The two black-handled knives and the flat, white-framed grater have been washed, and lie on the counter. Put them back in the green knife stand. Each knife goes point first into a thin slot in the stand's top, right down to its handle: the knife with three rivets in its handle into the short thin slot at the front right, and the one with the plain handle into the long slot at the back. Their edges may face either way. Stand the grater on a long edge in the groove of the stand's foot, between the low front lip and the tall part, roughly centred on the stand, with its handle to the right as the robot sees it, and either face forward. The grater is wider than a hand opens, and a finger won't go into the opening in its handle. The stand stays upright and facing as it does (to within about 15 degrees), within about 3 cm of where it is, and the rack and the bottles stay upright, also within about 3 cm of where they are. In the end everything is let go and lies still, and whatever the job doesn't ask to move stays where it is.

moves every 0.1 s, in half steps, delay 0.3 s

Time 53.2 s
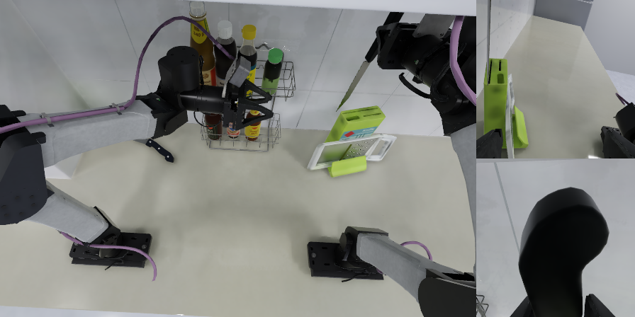C559 R574571370490523597599506509026 L520599345600505493494478403055

R524478508503510497490
R525478506504510499490
R527478508504510499490
R521476505506508497490
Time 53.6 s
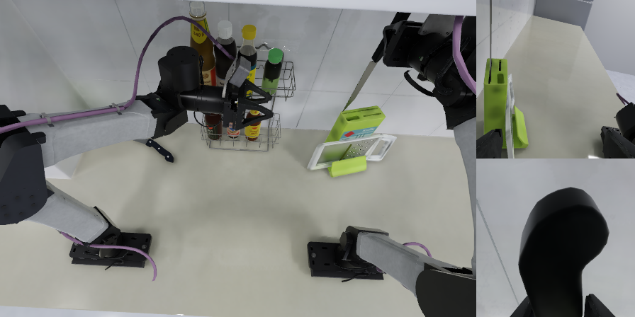C559 R578572371495526596600506504026 L520599345600505493494478403055

R513474505506506497490
R510472502507504499490
R508472503507504499490
R507472502507502499490
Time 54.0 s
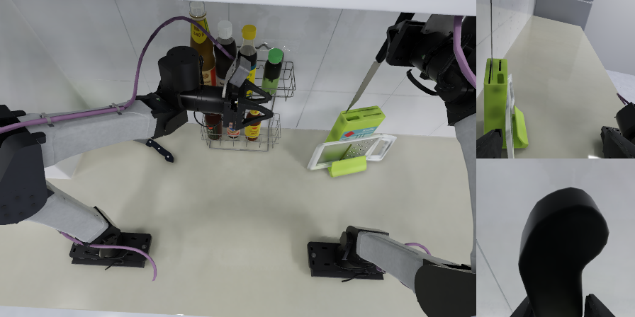C559 R581572372498528596600506500026 L520599345600505493494478403055

R507474502509502497490
R507476502507502499490
R504484502
R501486501
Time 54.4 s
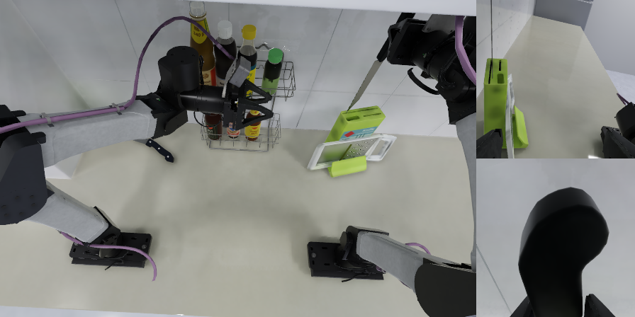C559 R581571372499527596600506500026 L520599345600505493494478403055

R501492501
R500496503
R500496503
hold
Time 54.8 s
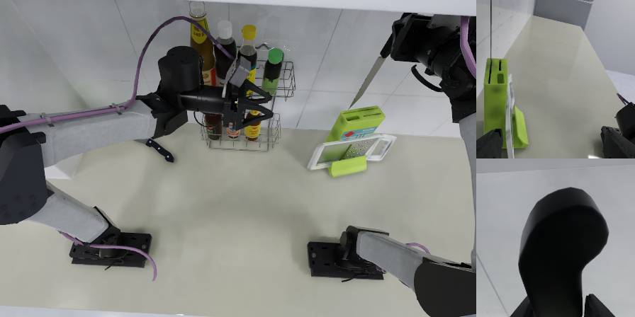C559 R582569372499526597600505499026 L520599345600505493494478403055

hold
hold
hold
hold
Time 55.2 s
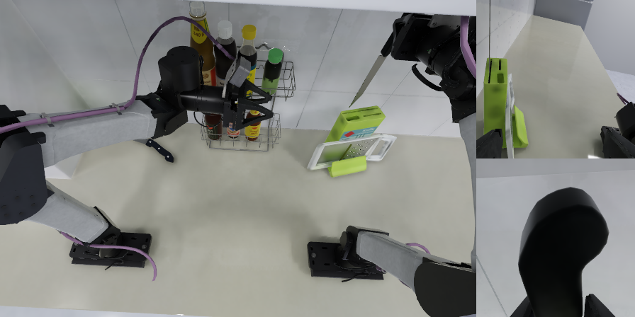C559 R582569372500525597600505499026 L520600345600505493494478403055

R503506500
R506512500
R506514500
R504522499
R501528499
R500526497
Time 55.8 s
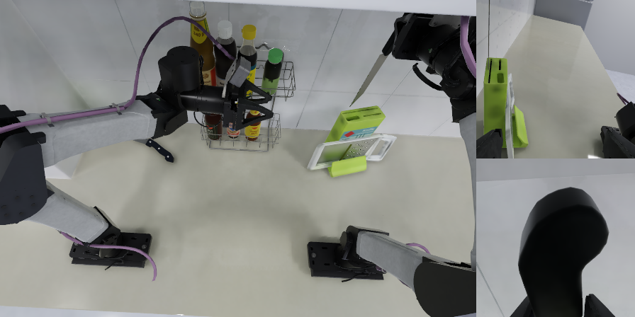C559 R583568372500524597600505498026 L520600345600505493494478403055

R497522494
R495518491
R492516491
R492518491
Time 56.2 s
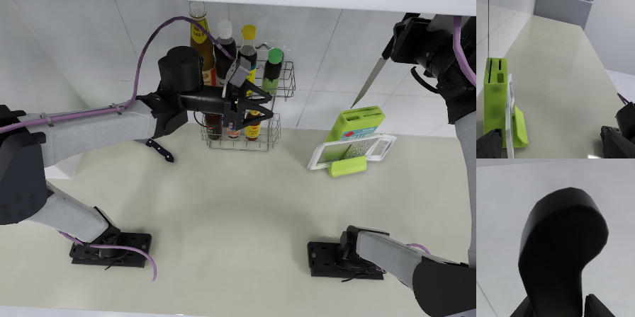C559 R584571373502525597600505497026 L520600345600505493494478403055

R493520493
R493520493
R492520494
R492520494
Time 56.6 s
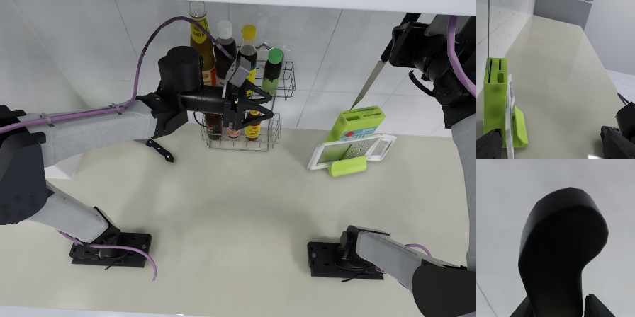C559 R584573373502525597600505497026 L520600345600505493494478403055

R493518493
R493520493
R493520493
R493520493
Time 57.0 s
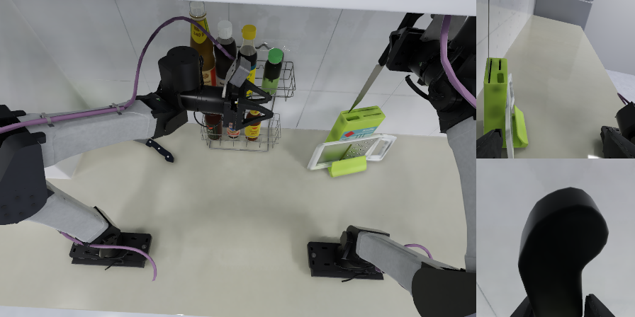C559 R584576373502525597600505497026 L520600345600505493494478403055

R492514494
R492508494
R492506494
R493508493
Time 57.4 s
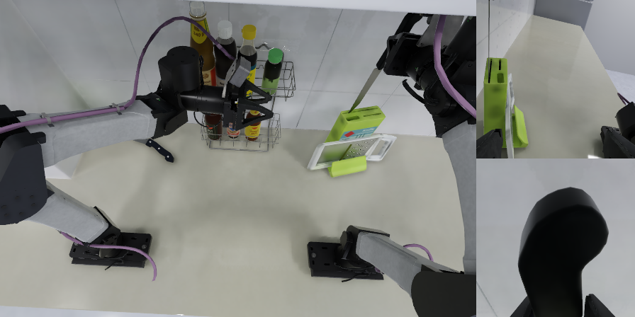C559 R584578373502525597600505497026 L520600345600505493494478403055

R493508493
R492506494
R494504497
R496504498
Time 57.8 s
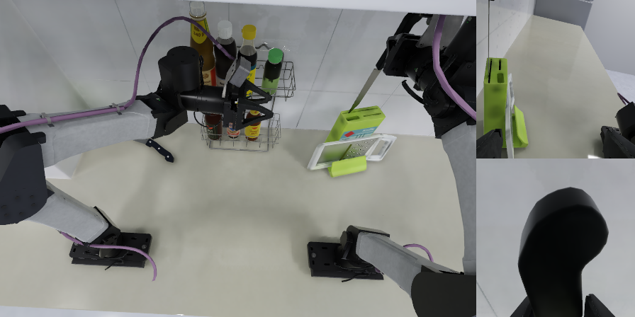C559 R584578372502524597600505497026 L520600345600505493494478403055

R497504500
hold
hold
hold
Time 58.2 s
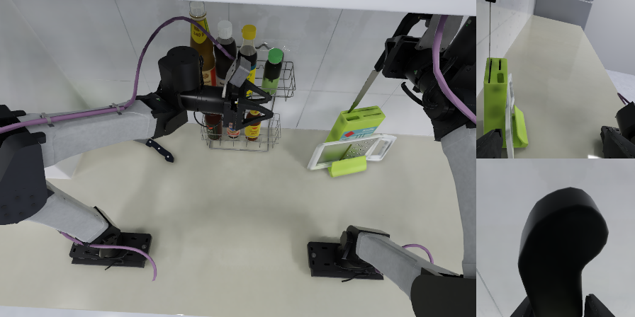C559 R584579372500524597600506498026 L520600345600505493494478403055

R500522500
R499542499
R500558497
R500558500
R501554501
R501550501
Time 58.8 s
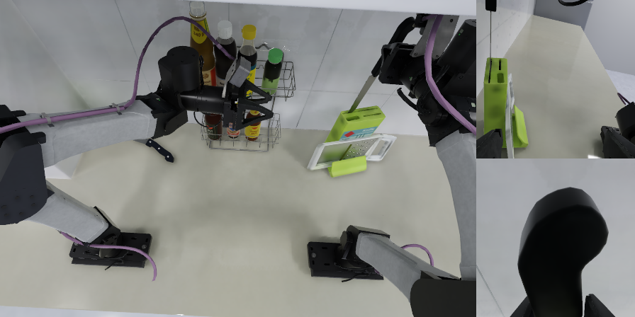C559 R583584371500525597600506499025 L520600345600505493494478403055

R501548501
R501546501
R501546501506500497490
R503546503506500497490
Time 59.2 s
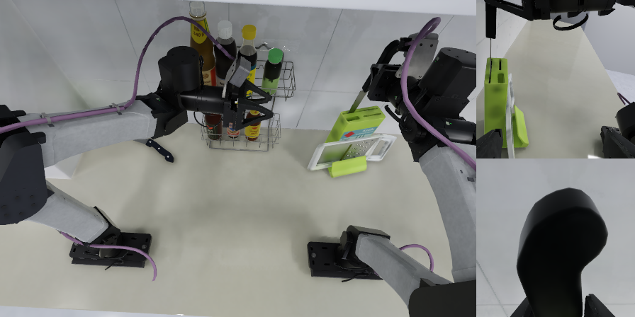C559 R583595371500527596600506499025 L520600345600505493494478403055

R503542503507502499490
R503534503507502499490
R503522503507502499490
R503504503507502499490
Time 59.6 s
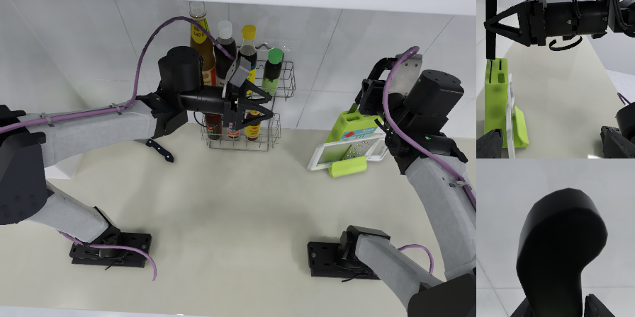C559 R583606371499527596600506499025 L520600345600505493494478403055

R503502503507502499490
R503504503
R504510502
R504512502
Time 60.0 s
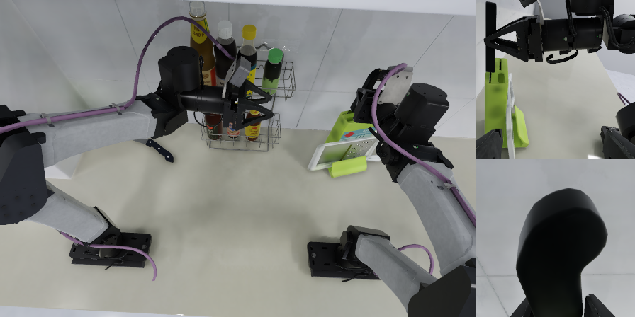C559 R583611371499527596600505499025 L520600345600505493494478403055

R503512503
R503512503
R503512503
R503512503
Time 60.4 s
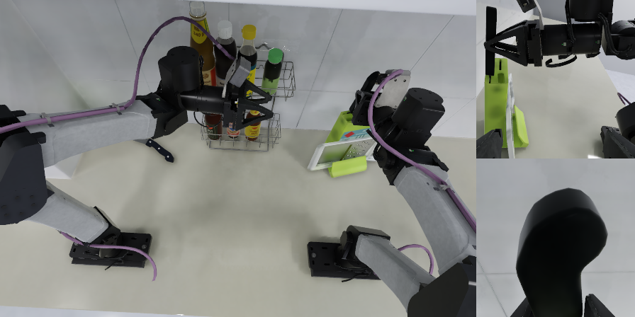C559 R583613370500526597600505499025 L520600345600505493494478403055

R504512502
R503512500
R503512500
R503512500
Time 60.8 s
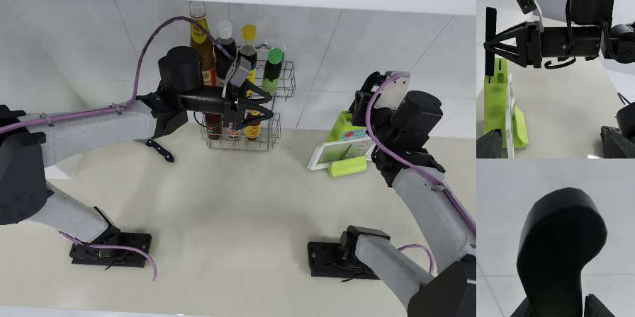C559 R583613371500523597600505499025 L520600345600505493494478403055

R503512500
R503512500
R501512501
R501512501
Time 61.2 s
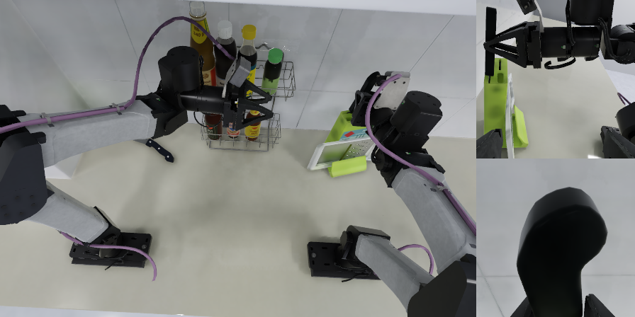C559 R583613371500523597600505499025 L520600345600505493494478403055

R501512501
R503512500
R501512499
R501512499
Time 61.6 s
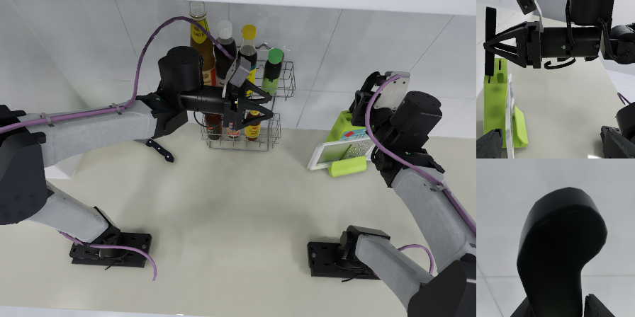C559 R583613371500522597600505499025 L520600345600505493494478403055

R501512499
R501510499
R501510499
R501510499
R501510499
R501510499
R501510499
R501510499
R501510499
R500510497
R501510499
R500510497
R494506497 L476520498508500512500
R487502495 L453540497516500523500
R487502495 L453538494516502523500
R490502495 L439538488520504527500
R490502495 L434546483523506530500
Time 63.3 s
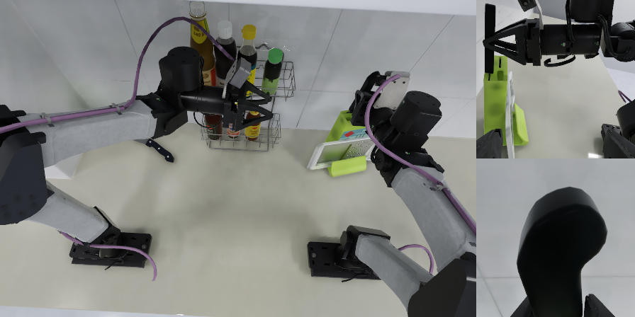C559 R583613371500522598600505499025 L520601346599508493495478403055

R492502497 L442538483519506526500
R492502497497496503527 L438540484522506526500
R492502497497496503527 L434544483523508530500
R492500497497496503523 L442536486521508525500
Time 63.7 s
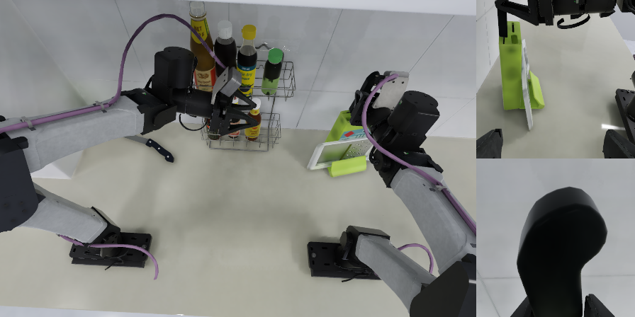C559 R583613371502522597600504497025 L512609347597523496499485401055

R494472505511498500500 L437538488522508529500
R497458508517498498500 L435542490523508530500
R498456510518498499500 L441534493520508527500
R500450483518498499500 L437538491522508529500
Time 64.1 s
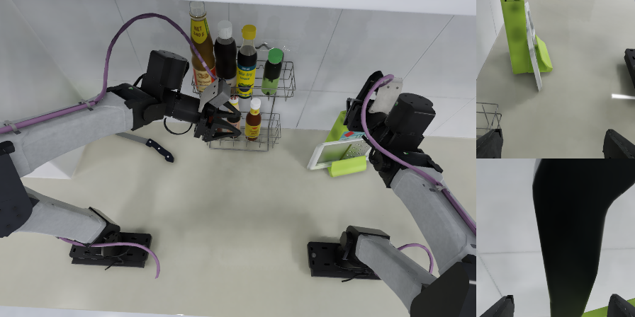C559 R582619369501532595600505497051 L503617346593537496499492400055

R501448458517498498500 L432542492522510532500
R499454452514498498500 L442534494519510529500
R493478449506494497500 L438538495519512532505
R486504450496490496500 L435544495519514534505
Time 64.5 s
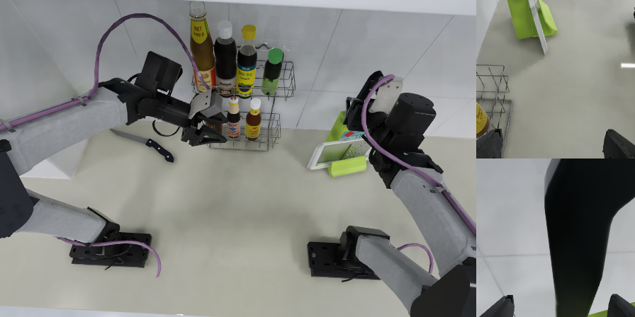C559 R582616368500528596600505498051 L494625346586551497497500400055

R487516460492490497500 L446540496513512529500
R471512467496478493500 L442546497512514533500
R454512475497468489500 L439550500513516537500
R438510476499458484500 L432556504513518543500
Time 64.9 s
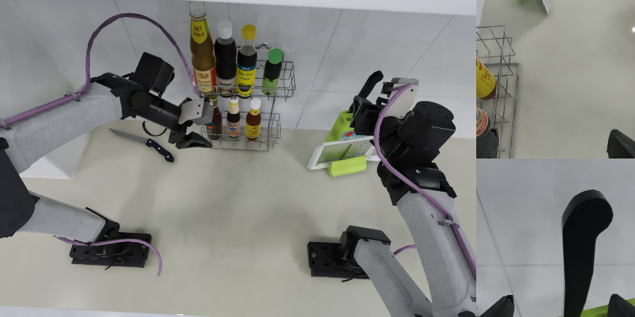C559 R580609360498521598600505501051 L486631347577563500493509401059

R431504474502452482500 L426558504513520546500
R427500473505448482505 L428556505511524547500
R424498470508446482505 L428552505511524547500
R423496468509444483500 L428548508510526548500
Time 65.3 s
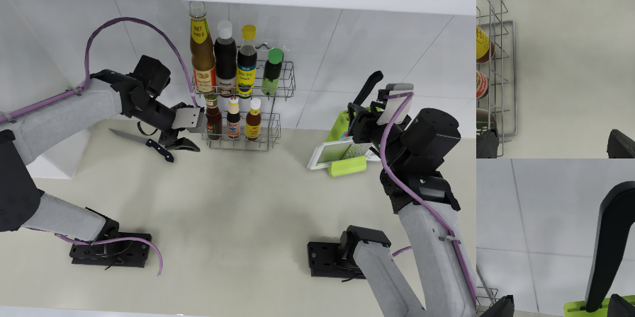C559 R575609356486521597599502514051 L477639349565576500485514402059

R423496465510444482500 L428544508510524548500
R425496464510444482500 L428542511507524548500
R425494461513444482500 L427542514507524548500
R426490460515444483500 L426540518506524547505
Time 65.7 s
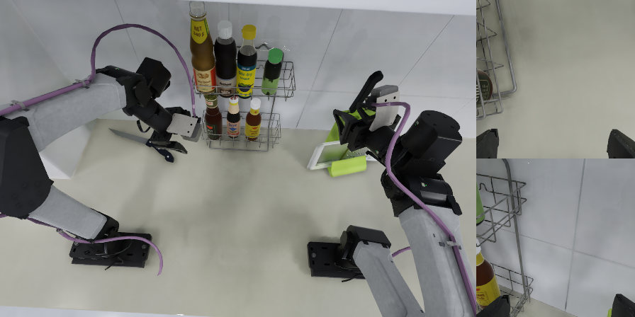C559 R565608352464520591592495538055 L468647352547588501471516406059

R428486458515444483500 L424538519504524548505
R430486458516444485506 L423536523504524548500
R433484459516444485506 L420538526504526551500
R438486457517446486500 L417538529504526551500
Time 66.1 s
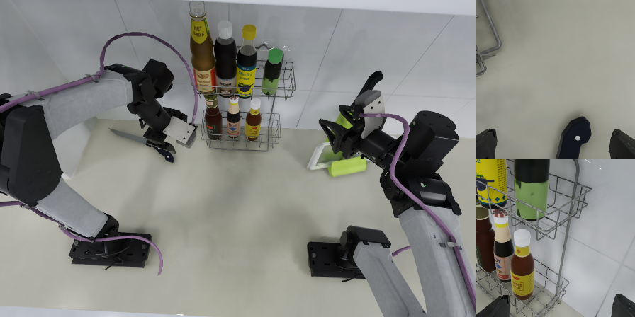C559 R554608347443519580579487560055 L459653356526596503458514410062

R443486457517448489500 L420536529503524550500
R459488465514460492500 L440522521502518537500
R461490468514462492500 L461508512501512524500
R461490468514462495500 L477500502498508513500
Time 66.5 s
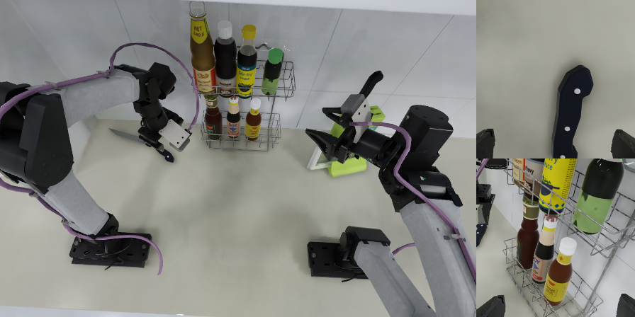C559 R545608342425520564560480577061 L449660361503600505446506416064

R461490468514462495500 L486496497498506507500
R471490472511472495500 L490498493496504504500
R477488475511476497500 L490500490494502503500
R479488478511478497500 L492500488494500503500
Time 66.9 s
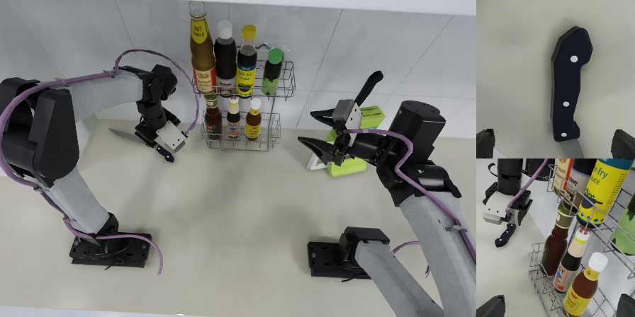C559 R539608338416520550545474586061 L444662364493599508441502420064

R479490481509478497500 L492500488494500503500
R479488481509478497500 L493500490494500503500
R481488480509480497500 L495500491
R481492480507480499500 L497500494
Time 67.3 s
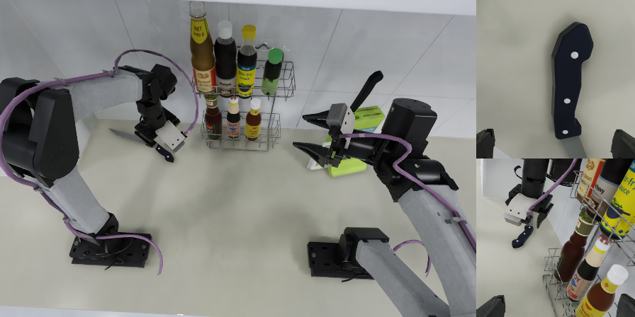C559 R536608335411520541535472589061 L444662365492599508440502420064

R486492483507484499500
R490492487506488500500
R495488491506492500500
R495488491506494500500
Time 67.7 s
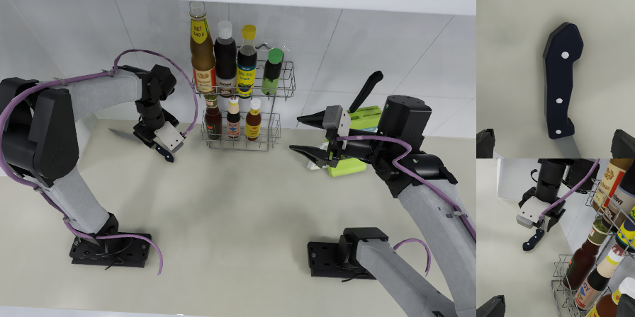C559 R533608334409520535528470591061 L443662364491599506440500420064

R496488493504494502500
R496488493504494502500
R497490494
R499494496
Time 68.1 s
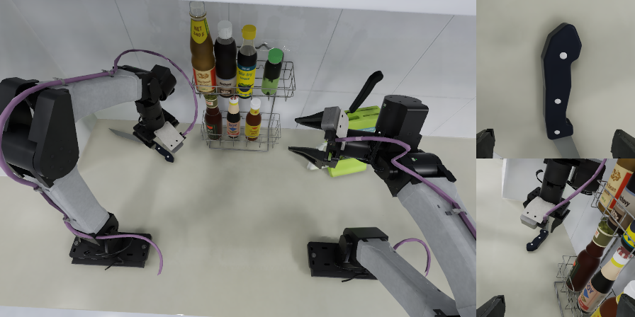C559 R532609333408520532525469592061 L443662363491599505440499420064

hold
hold
hold
hold
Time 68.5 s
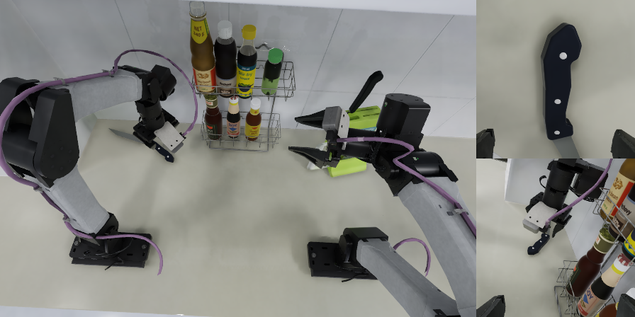C559 R532607332407519531523467592061 L443662363491599505440499420064

hold
L502530496
L499558490
L499562487
L499560490
L504550502
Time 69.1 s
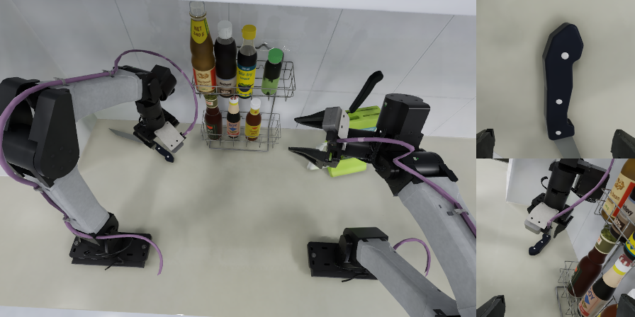C559 R532607332407519530523467592061 L443663363491599506440499420064

L503548503
L501550499
L501550499
L501548501
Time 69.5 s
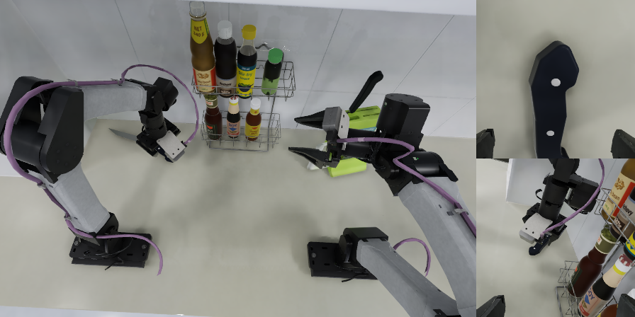C559 R532607332407519530523467592061 L442672362491599505440498420064

L500534500
L501522499
L502510496
L500508494
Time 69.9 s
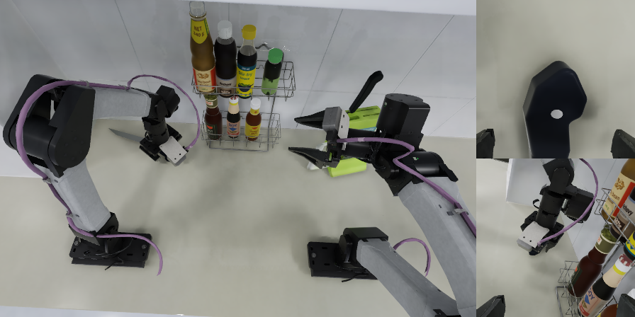C559 R532607332407519530523467592061 L442678362491599505440498420064

L497508491500498500460
L497508489499498501460
L497506491499498501460
L499504493499498499467
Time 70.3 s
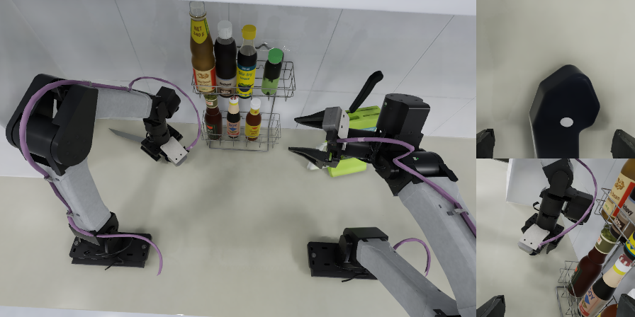C559 R532607332407519530523467592061 L443679363491599506440500420054

L499504493499498499467
L499504493499498499467
L499480490
L498454486
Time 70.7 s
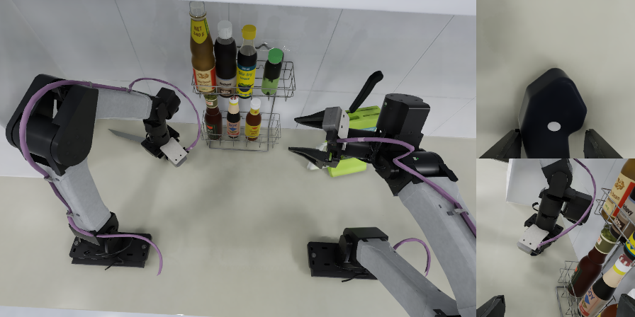C559 R532607332407519530523467592061 L442680363491599506440500420034

L498430480
L499408482
L503420494
L506442503
L504466502
L504476502
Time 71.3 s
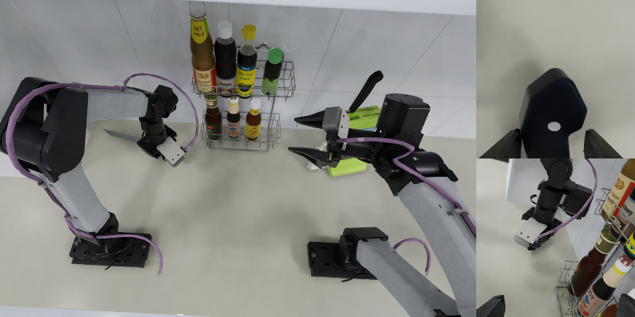C559 R532607332407519530523467592061 L441674360490599504441497420034

L505476506
L507476507
L507476510
L507480507
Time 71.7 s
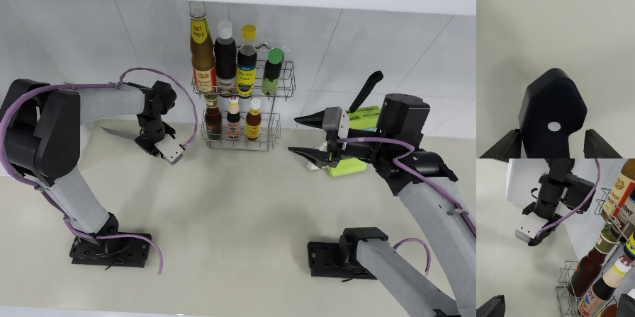C559 R532607332407519530523467592061 L441671359490599503441497419034

L504488504
L503496500
hold
hold
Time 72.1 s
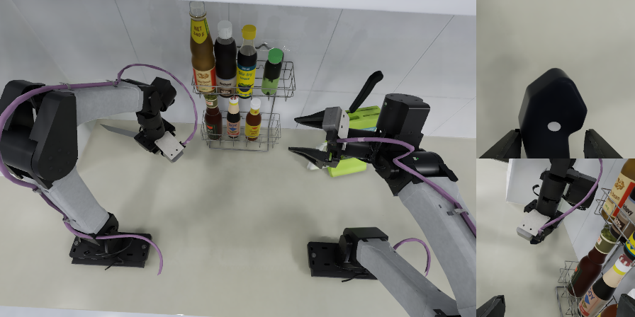C559 R532607332407519530523467592061 L442668360491599505441499419034

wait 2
L523474486499498484490
L545448472498496469490
L565422458498492455490
L576410453497492448490
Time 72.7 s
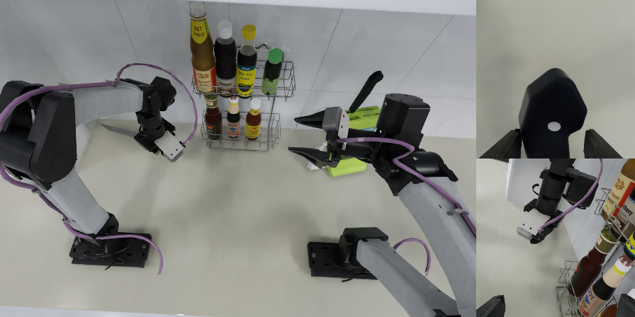C559 R532607332407519530523467592061 L442668360491599505441499419034

L586410446493492443490
L594416442489492442490
L601416441486492442490
L606412444486492442490
